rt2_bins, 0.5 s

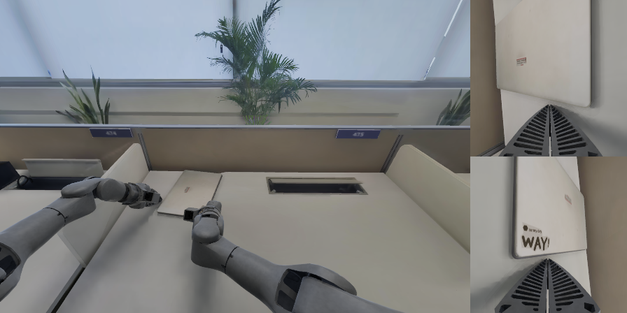R 659 129 12, 80 7 -60, 60 -11 79, 0. L 703 391 18, 63 -16 -76, -75 13 -64, 0. Base. Camera 49 24 670, 85 1 -53, 1 -100 0

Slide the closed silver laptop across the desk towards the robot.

0 127 134 129 127 128 128 255 126 120 127 128 128 128 255 128 128 128
